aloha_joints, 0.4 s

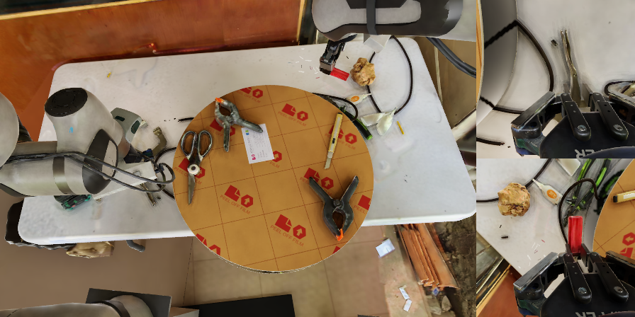R joints -6 32 24 -97 -15 126 -41, 648 -136 138, 0 0 -100, -91 42 1, 21. L joints 11 5 -3 -162 2 168 -21, 359 349 19, 0 0 -100, -44 90 0, 28. Camera 93 21 763, 41 8 -91, 9 -100 -5
[0.184, 0.093, -0.055, -2.835, 0.033, 2.938, -0.364, 0.31, -0.111, 0.557, 0.427, -1.696, -0.261, 2.200, -0.722, 0.24]

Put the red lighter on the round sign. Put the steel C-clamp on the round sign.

[0.183, 0.088, -0.056, -2.836, 0.034, 2.931, -0.358, 0.55, -0.101, 0.493, 0.432, -1.806, -0.256, 2.251, -0.622, 0.00]
